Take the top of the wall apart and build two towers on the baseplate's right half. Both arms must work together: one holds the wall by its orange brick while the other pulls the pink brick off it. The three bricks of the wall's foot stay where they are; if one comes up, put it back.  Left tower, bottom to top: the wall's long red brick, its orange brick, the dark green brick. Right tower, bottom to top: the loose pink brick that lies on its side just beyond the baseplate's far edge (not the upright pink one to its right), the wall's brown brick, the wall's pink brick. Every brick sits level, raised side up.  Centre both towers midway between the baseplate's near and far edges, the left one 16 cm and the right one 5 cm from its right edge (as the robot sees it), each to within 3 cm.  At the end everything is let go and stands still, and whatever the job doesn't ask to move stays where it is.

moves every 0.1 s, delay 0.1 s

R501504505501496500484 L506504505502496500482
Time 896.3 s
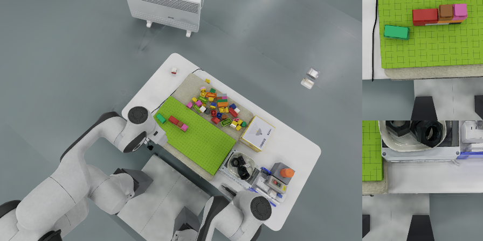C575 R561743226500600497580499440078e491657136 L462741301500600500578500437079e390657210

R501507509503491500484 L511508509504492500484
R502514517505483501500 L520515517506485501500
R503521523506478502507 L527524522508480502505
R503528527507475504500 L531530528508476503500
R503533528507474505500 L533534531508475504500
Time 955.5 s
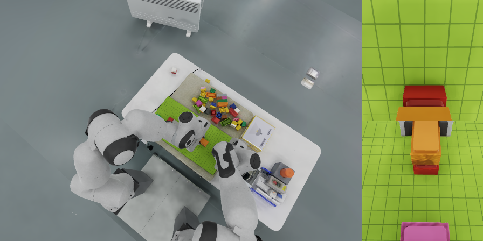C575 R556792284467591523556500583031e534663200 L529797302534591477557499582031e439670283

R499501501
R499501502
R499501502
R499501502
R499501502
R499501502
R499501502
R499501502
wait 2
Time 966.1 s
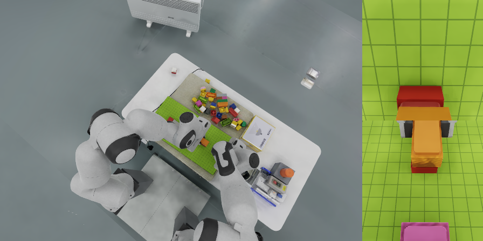C575 R555795285467592523557500583031e535665202 L531799302534591477557499582031e440672285

R499512496 L496492499
R499512496 L496488499
R499512496 L496484499
R499512496 L496484499
R499512496 L497484498
R499512496 L497488497
R499512496 L497491497
R499512496 L497494497
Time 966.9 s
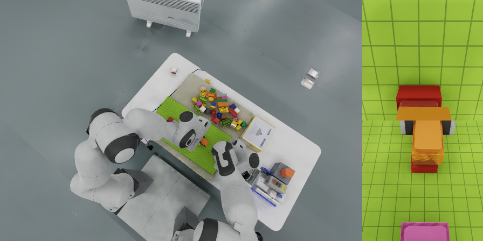C575 R555795285467592523557500583031e535665202 L530798303535591477557499582031e439672285

R499512496 L496496498
R499512496 L496497498
R499512496 L496498498
R499512496 L496498498
R499512496 L496498498
R499512496 L496498498
R499512496 L496498498
R499512496 L496498498
R499512496 L496498498
R499512496 L496498498
R499512496 L497497499
R499512496 L497497499
R499512496 L498496500
R499512496 L499497500
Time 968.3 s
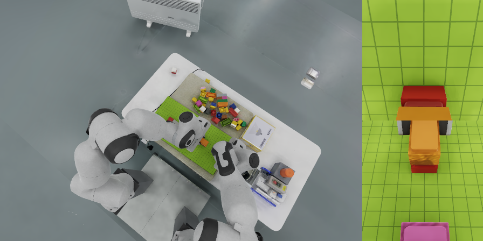C575 R555795285467592523557500583031e535665202 L530798302534591477557499582031e439671285

R499512496 L499498500
R499512496
R499512496
R499512496
R499512496
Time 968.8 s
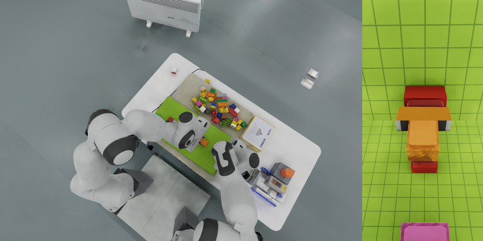C575 R555795285467592523557500583031e535665202 L529797302534591477558499582031e439670283

R499512496
R499512496
R499512496
R499512496
R499512496
R499512496
R499512496
R499512496
R499512496
R499512496 L502502500
R499512496 L502502500
R499512496 L502505500
R499512496 L502507500
R499512496 L502508500
R499512496 L502510500
R499512496 L502509500500497500490
R499512496 L503508500500494500490
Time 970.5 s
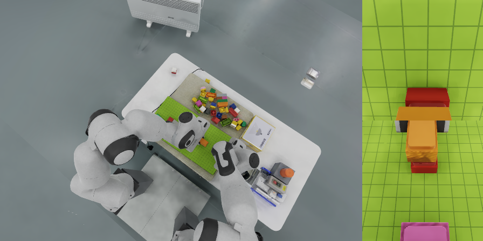C575 R555795285467592523557500583031e535665202 L529798302533591477557500582031e439671284

R499512496 L504506501501500499490
R499512496 L504504501501508499490
R499512496 L504503502501503499490
R499512496 L504503502500495499490
R499512496 L504503504500499499490
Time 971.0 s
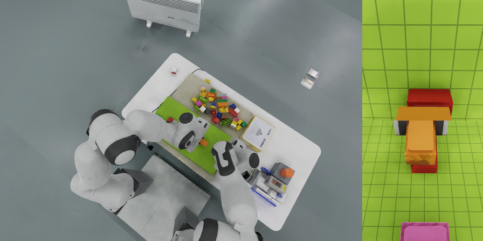C575 R555795285467592523557500583031e535665202 L529799301533592477557500582031e440671284

R499512496 L505503504501505499490
R499512496 L504503503501505499490
R499512496 L504504503500502499490
R499512496 L504504503
R499512496 L504504503
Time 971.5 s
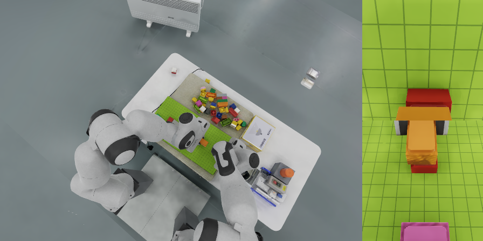C575 R555795285467592523557500583031e535665202 L529799302533592478556500583031e440671284

R499512496 L504504503
R499512496 L504504503
R499512496 L504504503
R499512496 L504503503
R499512496 L503503502
R499512496 L502503501
R499512496 L501502501
R499512496 L501502501
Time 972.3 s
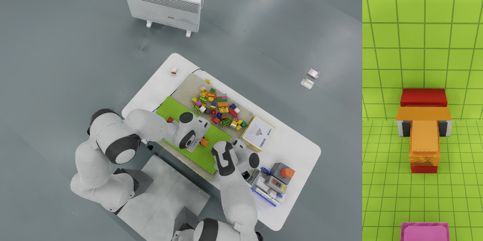C575 R555795285467592523557500583031e535665202 L530799302534591477557499582031e440672284

R499512496 L500505500501499500490
R499512496 L499509500501497500490
R499512496 L499509500500497500490
R499511496 L499511500500500500490
R499511496 L498514499500502500490
R499511496 L498514499
R499511496 L497515499
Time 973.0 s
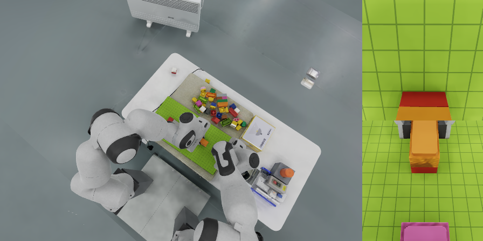C575 R555795285467592523557500582031e535665202 L530800302534591477557500582031e441672285

R499511496 L496516498500500500490
R499511496 L496516498
R499511496 L496516498
R499511496 L496516498
R499511496 L496516498
R499511496 L496516498
R499511496 L496516498
R499511496 L496516498
R499511496 L496516498
R499507497 L497511499
R499504498 L498507499
R500500499 L499502500
R500497500 L500497500
R500497500500500500532 L500496500500500500531
R500496500500500500532 L500496500500500500531
R501491499500501500531 L499491501500499500530
R502485498501501500510 L497485501500499500509
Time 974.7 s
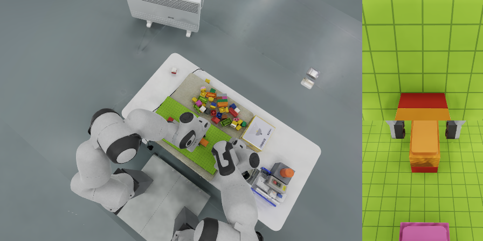C575 R555795285466591522556501583058e535665202 L530800302534591477557499582057e440672285

R509478494 L492475504500500500500
R516473488 L486466506500502501500
R522467482 L468459515501503501500
R526463477 L450456523502504502500
R522463478 L435462528503505502500
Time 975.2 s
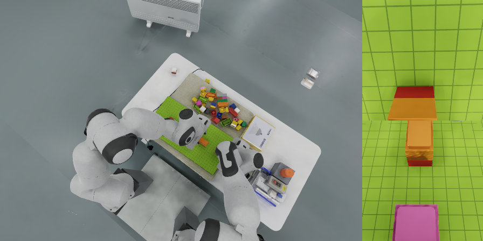C575 R560793283466591522557501582060e536664200 L529794306534591476559500581062e436670284

R517466480 L424470528503505503500
R509472484 L420479525503505504500
R503478487 L421484522503505504500
R498482489 L424488521503504504500e484477463
R496485490 L426491520503504503500e487481467
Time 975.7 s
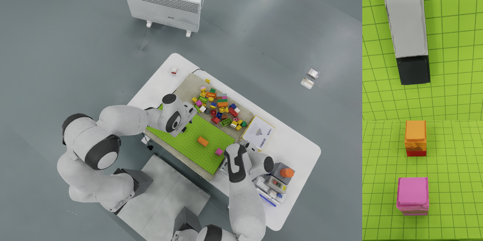C575 R567787280466591523558501582060e535662196 L505787321531592475566499575062e424662278

R496485490 L427494521503504503500
R496485490 L428496522503504503500
R496485490 L428499523502505503500
R497486490 L428502523502505504500
R498488491 L437506519502505504500
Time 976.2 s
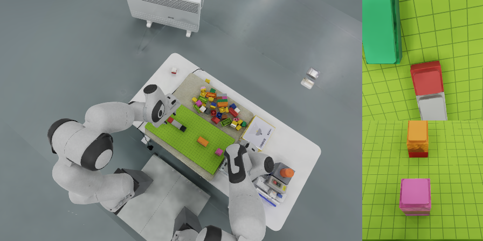C575 R567786279466591523557501582060e535661195 L481788334528593476570497571062e419660275

R498490494 L447508515502504503500
R499494497 L466511506501503502500
L480514499
R500502502 L491514494
R500504503 L497513494
